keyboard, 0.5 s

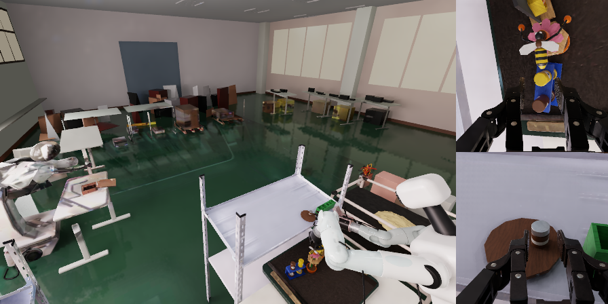R 647 1079 1273, -66 17 73, 74 -4 67, 31. L 538 1119 1011, 13 90 42, 39 34 -86, 33. Camera 1421, 0 42 91, 100 0 0

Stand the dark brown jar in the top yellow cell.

R> a19 f5 w20 k2 l1 x5
